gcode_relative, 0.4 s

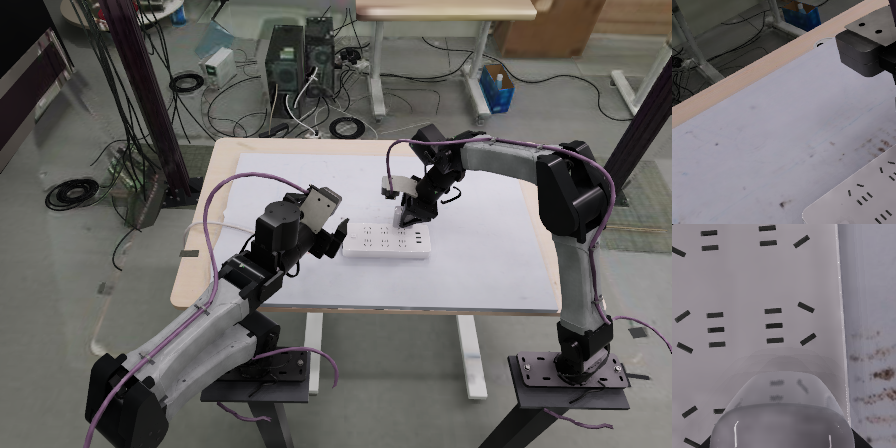R 342 -2 100, -1 43 -90, 100 -8 -5, 29. L 231 177 244, 86 -45 -24, -50 -83 -25, 85. Camera -373 148 914, 65 1 -76, 2 -100 0

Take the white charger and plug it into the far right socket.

T1 G91 G1 X0.6 Y-0.7 Z-6.6 A-0.3 B-0.7 C0.4 S0.0
T2 G91 G1 X0.1 Y-0.1 Z-0.4 A0.1 B-0.2 C0.1 S85.1
